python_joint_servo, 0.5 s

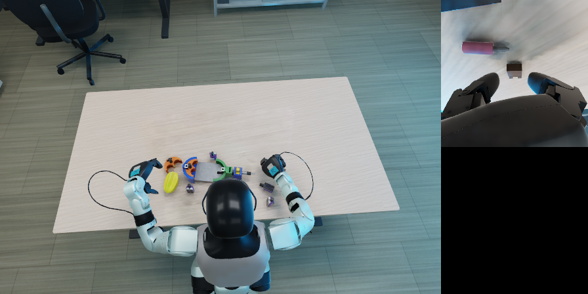R joints -31 -39 30 33 -91 4 -28, 354 -223 31, 49 -38 -78, 62 79 1, 36, tips -12 59 127, -12 103 125, -47 42 56. L joints -19 41 33 -12 34 6 -61, 261 270 174, -4 -49 -87, 100 -8 0, 90, tips 18 27 125, 20 132 131, 46 40 54. Camera -112 27 1105, 47 -1 -88, -5 -100 -2
right.servo_j([-0.538, -0.675, 0.525, 0.580, -1.591, 0.068, -0.481])
right.gripper.move(0.036)
right.move_thumb(-0.012, 0.059, 0.127)
right.move_index(-0.012, 0.103, 0.125)
right.move_middle(-0.047, 0.042, 0.056)
left.servo_j([-0.330, 0.708, 0.584, -0.204, 0.592, 0.110, -1.066])
left.gripper.move(0.090)
left.move_thumb(0.018, 0.027, 0.125)
left.move_index(0.020, 0.132, 0.131)
left.move_middle(0.046, 0.040, 0.054)

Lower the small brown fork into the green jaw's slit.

right.servo_j([-0.629, -0.603, 0.545, 0.823, -1.616, 0.078, -0.609])
right.gripper.move(0.042)
right.move_thumb(-0.012, 0.060, 0.127)
right.move_middle(-0.047, 0.042, 0.055)
left.gripper.move(0.094)
